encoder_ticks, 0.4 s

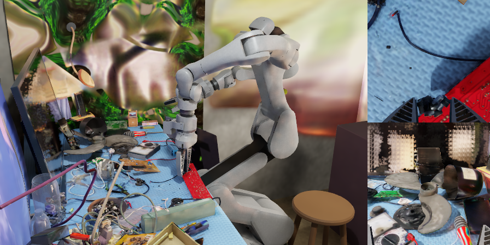R joints -144 5 8 -168 5 -25 6, 355 -260 179, 93 -1 -36, -2 -100 -2, 119. L joints -45 44 132 -107 -112 59 11, 453 205 58, 6 -1 -100, -75 -67 -4, 37. Camera 965 1626 817, -32 -88 -34, -94 34 0
414,2105,2137,142,2107,1761,2114,119,1532,2543,3554,833,774,2724,2175,37

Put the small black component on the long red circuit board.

414,2105,2137,142,2107,1761,2114,119,1506,2614,3587,717,696,2673,2311,0
